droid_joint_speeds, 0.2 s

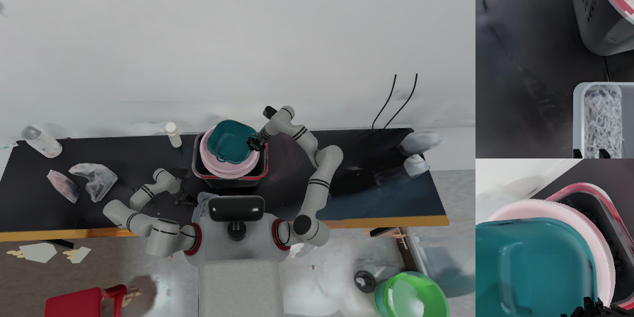R joints 79 73 -114 -66 -89 -92 255, 423 -86 325, 14 29 -95, -45 -83 -32, 3. L joints -23 -79 118 102 110 81 -208, 240 214 95, -5 -23 -97, -22 -95 23, 23. Camera -191 9 1435, 45 -2 -89, -4 -100 0

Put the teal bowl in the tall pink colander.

[-0.05, 0.10, -0.05, -0.05, -0.11, 0.15, 0.15, 1.00, 0.00, 0.00, 0.00, 0.00, 0.00, 0.00, 0.00, 0.63]
